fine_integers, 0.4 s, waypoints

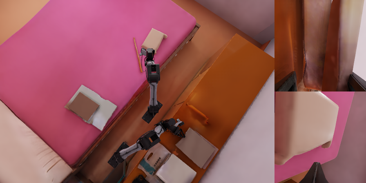R 370 -720 315, 35 -78 -52, 22 -47 86, 0. L -327 -224 364, -99 -2 -13, -13 -8 99, 60. Camera 56 -87 1728, 12 -15 -98, -79 -62 0
36983,-72019,31464,20747,4603,2471,0,-32653,-22387,36373,13790,-12503,-11861,5970

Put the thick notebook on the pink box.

36977,-72013,31453,20754,4603,2458,0,-33211,-22199,37450,12994,-12842,-11732,6420
